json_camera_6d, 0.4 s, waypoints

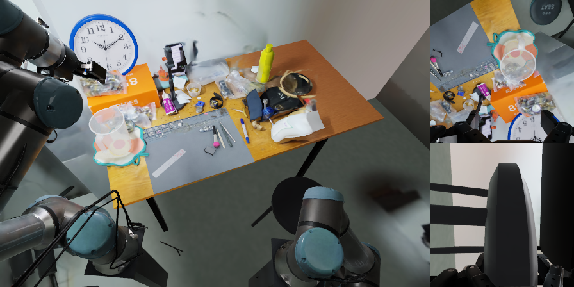R 531 445 1359, -31 -79 53, 2 -56 -83, 73. L -360 -182 715, 3 10 100, -100 -9 3, 88. Camera 927, 2 -56 -83
{"right": {"position": [0.531, 0.445, 1.359], "rotation": [-0.952, 0.241, -0.189, 0.022, -0.562, -0.827], "gripper": 0.073}, "left": {"position": [-0.360, -0.182, 0.715], "rotation": [-0.089, 0.992, -0.093, -0.996, -0.086, 0.034], "gripper": 0.088}}

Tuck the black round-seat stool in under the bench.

{"right": {"position": [0.532, 0.440, 1.356], "rotation": [-0.952, 0.245, -0.185, 0.025, -0.537, -0.843], "gripper": 0.021}, "left": {"position": [-0.360, -0.182, 0.715], "rotation": [-0.089, 0.992, -0.093, -0.996, -0.086, 0.034], "gripper": 0.088}}
